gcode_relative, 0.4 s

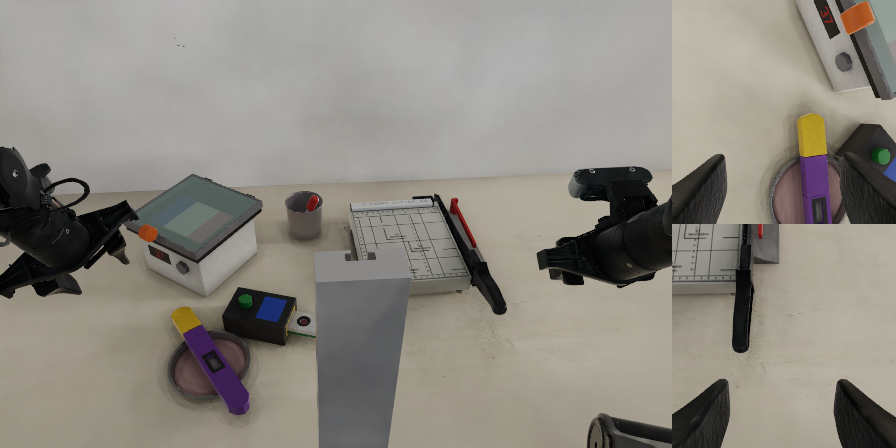R 218 -322 162, 58 2 -81, 0 -100 -2, 55. L 280 280 150, 44 -10 -89, 43 -85 30, 59. Camera -227 20 603, 78 -7 -62, -9 -100 0

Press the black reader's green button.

T1 G91 G1 X-0.1 Y0.0 Z0.4 A0.0 B0.0 C0.0 S55.7
T2 G91 G1 X-45.8 Y33.7 Z6.9 A15.1 B-5.7 C-15.7 S60.1
